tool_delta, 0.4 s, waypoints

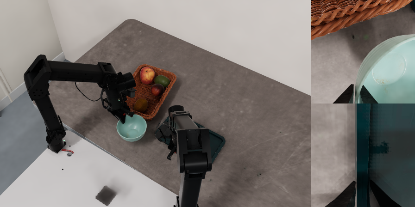R 106 1133 672, 9 99 13, 55 -16 82, 13. L -134 1074 768, 18 96 -20, 70 -26 -67, 5. Camera 1154, 0 78 63, 100 0 0

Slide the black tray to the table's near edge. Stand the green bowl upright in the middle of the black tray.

R499502493499500500487 L500502491500500500495
